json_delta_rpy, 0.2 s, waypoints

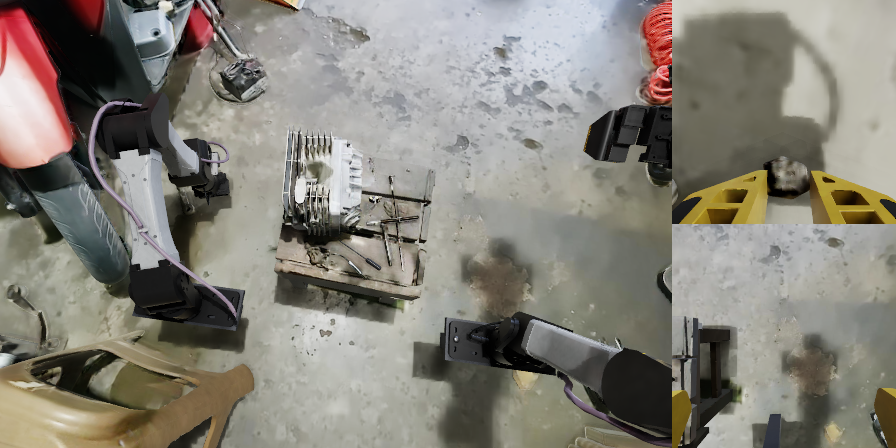R 275 -361 634, 45 -2 -89, -3 -100 1, 94. L 353 426 53, 23 10 -97, 29 -96 -4, 20. Camera -14 9 1054, 29 4 -96, 13 -99 0

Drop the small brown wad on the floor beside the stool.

{"right": {"position": {"x": 0.0, "y": 0.0, "z": 0.1}}, "left": {"position": {"x": 3.0, "y": -8.1, "z": -2.2}, "rotation": {"roll": -1.9, "pitch": -0.5, "yaw": 0.0}, "grip": 0.05}}
